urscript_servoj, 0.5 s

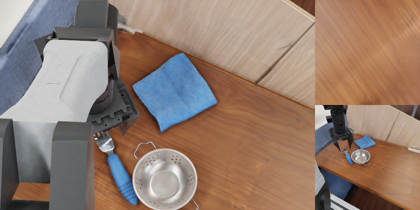R joints 26 107 72 -45 -6 -29, 304 147 34, 12 18 -98, 83 -56 0, 55. Camera 45 -93 779, 41 23 -88, 49 -87 0
servoj([0.4587, 1.8594, 1.2525, -0.7789, -0.1085, -0.5061])
rq_move(64)

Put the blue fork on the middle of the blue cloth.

servoj([0.4586, 1.8964, 1.2056, -0.6994, -0.1030, -0.4805])
rq_move(61)
